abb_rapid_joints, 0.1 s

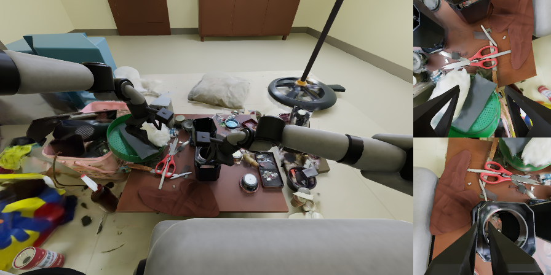R joints -40 44 -63 -127 13 44 -35, 397 54 122, 5 59 -81, 99 4 10, 17. L joints -86 57 -92 -85 13 -8 -64, 467 253 181, -6 -16 -99, -94 35 0, 75. Torso joints 21. Base. Camera 66 62 578, 70 0 -72, 0 -100 1
T_ROB_R: MoveAbsJ [-39.6,44.0,-62.7,-127.4,13.4,44.4,-34.9], vmax, fine, tool0;
T_ROB_R: g_MoveTo 17.0;
T_ROB_L: MoveAbsJ [-85.7,57.1,-92.1,-85.1,13.2,-7.7,-63.9], vmax, fine, tool0;
T_ROB_L: g_MoveTo 75.4;
Set_torso [21.4];
Set_base [0.0,0.0,0.0];

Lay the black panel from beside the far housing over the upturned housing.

T_ROB_R: MoveAbsJ [-39.5,43.9,-62.7,-127.3,13.2,43.9,-34.9], vmax, fine, tool0;
T_ROB_R: g_MoveTo 29.6;
T_ROB_L: g_MoveTo 76.1;
